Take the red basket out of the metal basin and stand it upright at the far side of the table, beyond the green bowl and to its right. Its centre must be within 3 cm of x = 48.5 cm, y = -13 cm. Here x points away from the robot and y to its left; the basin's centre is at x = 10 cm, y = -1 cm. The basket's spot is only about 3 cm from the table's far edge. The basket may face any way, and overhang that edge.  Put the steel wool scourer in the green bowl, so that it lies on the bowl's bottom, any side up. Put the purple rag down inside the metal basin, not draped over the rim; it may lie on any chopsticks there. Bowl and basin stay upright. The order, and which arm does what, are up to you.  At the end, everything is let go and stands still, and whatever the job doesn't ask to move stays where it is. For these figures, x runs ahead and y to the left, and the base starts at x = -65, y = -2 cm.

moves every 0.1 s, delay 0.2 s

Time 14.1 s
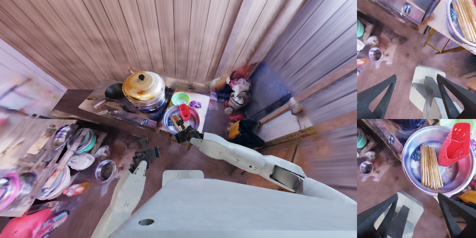C562 R500674320472586543585501553089e612629249 L446672286491592538597500522089e424627160 E500562

L500498500 B520495500
B520495500
L500498500 B520494500
R501498500 B520494500
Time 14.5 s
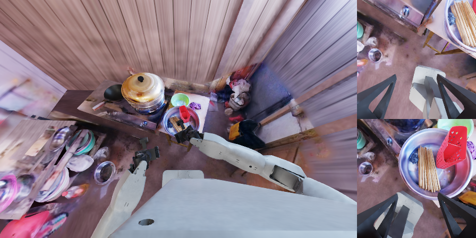C562 R502675315472586543585501553089e614631244 L448674280491592538597500523089e426629155 E500562

B519494500
R500498500 B519495500
R500498500 B519495500
R500498500 B520495500
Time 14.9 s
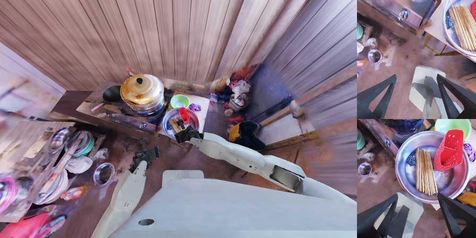C562 R506676317472586543585501553089e618632246 L452675283491592538598500522089e429630158 E500562

R500498500 B520495500
R500498500 L500498501 B520494500
R500498500 B520494500
R500498500 L500498501 B520494500
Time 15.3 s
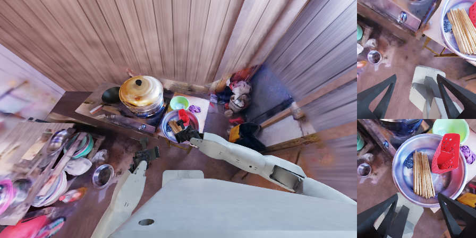C562 R511676316472586543585501553089e623631245 L457675282491592538598500522089e435629157 E500562

L500498500 B519495500
R500498500 B519495500
L500498500 B519495500
R500498500 L500498501 B520495500
